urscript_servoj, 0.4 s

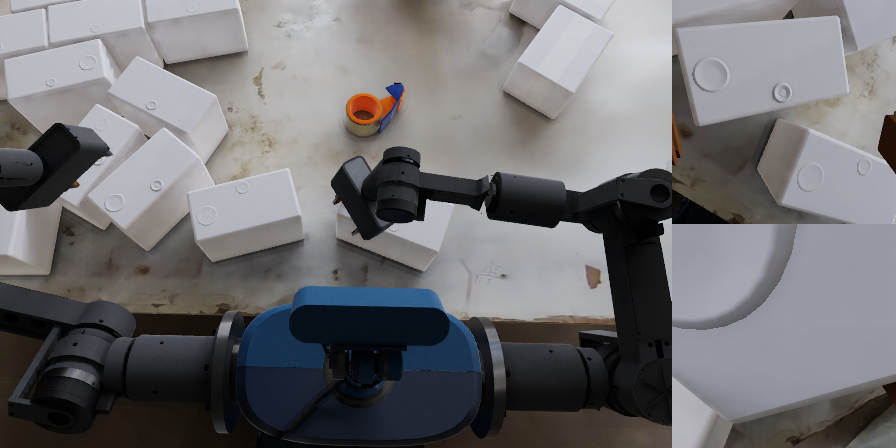R joints 12 96 -77 -80 -77 -40, 318 9 140, 4 25 -97, -83 -53 -17, 68. L joints -55 19 -101 75 -116 104, 312 437 356, 43 1 -90, 62 -73 29, 68. Camera -36 35 1100, 33 0 -94, 2 -100 1
servoj([0.2009, 1.6757, -1.3484, -1.3891, -1.3365, -0.6981]) # right
rq_move(1) # right
servoj([-0.9649, 0.3230, -1.7677, 1.3028, -2.0176, 1.8111]) # left
rq_move(0) # left

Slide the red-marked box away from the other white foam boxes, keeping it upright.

servoj([0.1966, 1.6571, -1.3255, -1.4114, -1.3688, -0.6379]) # right
servoj([-0.9038, 0.3725, -1.7470, 1.3119, -1.9972, 1.7674]) # left
